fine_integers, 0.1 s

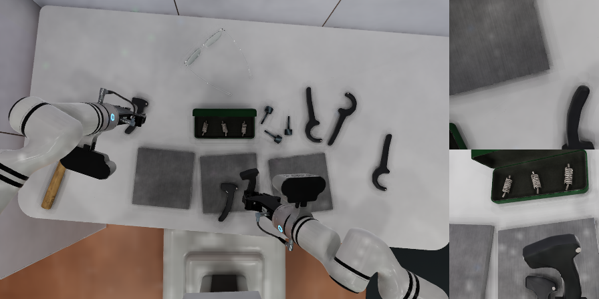R 239 -68 79, 26 40 -88, 0 -91 -42, 15. L 439 212 94, 20 -13 -97, 37 93 -5, 33. Camera 303 -5 868, 6 0 -100, -2 -100 0
23893,-6821,7945,-26896,783,-3534,1535,43906,21235,9385,5338,28628,-1335,3251

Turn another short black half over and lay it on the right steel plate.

22721,-8574,7784,-27516,2018,-1588,0,44759,22479,8843,6188,27949,-831,3372
